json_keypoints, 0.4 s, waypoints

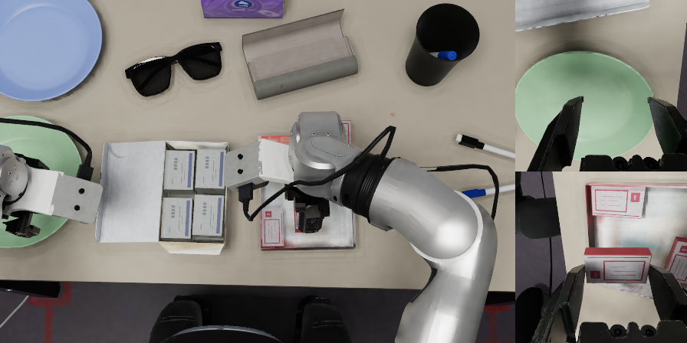R 253 -70 74, -25 -2 -97, 97 5 -25, 52. L 247 272 79, -1 0 -100, -99 17 1, 57. Camera 94 -10 905, 24 1 -97, 3 -100 0
{"right": {"points": [283.3, -67.3, 189.9, 218.4, -71.8, 82.8, 288.5, -68.4, 64.7]}, "left": {"points": [248.5, 271.7, 198.8, 209.0, 278.3, 79.3, 285.0, 265.5, 78.4]}}

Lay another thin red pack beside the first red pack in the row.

{"right": {"points": [280.1, -63.3, 174.3, 222.0, -67.0, 65.5, 277.9, -64.2, 50.9]}, "left": {"points": [248.2, 271.9, 199.0, 209.1, 278.1, 79.4, 284.6, 265.4, 78.6]}}
